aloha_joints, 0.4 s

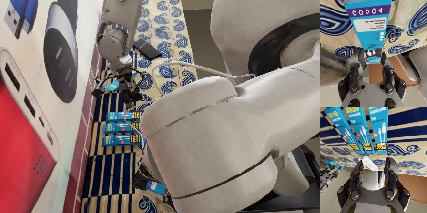R joints -155 71 123 -93 87 27 27, 352 -102 88, -17 24 -96, -20 -96 -20, 62. L joints 151 58 -109 -121 -40 21 -20, 212 236 64, -15 -2 -99, -43 -90 9, 42. Camera 288 519 797, -4 -65 -76, -100 5 0
[2.642, 1.009, -1.904, -2.117, -0.694, 0.359, -0.353, 0.35, -2.707, 1.242, 2.150, -1.616, 1.518, 0.478, 0.478, 0.51]

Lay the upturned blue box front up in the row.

[2.559, 0.956, -1.870, -2.254, -0.493, 0.308, -0.180, 0.30, -2.702, 1.077, 2.176, -1.630, 1.649, 0.435, 0.603, 0.52]
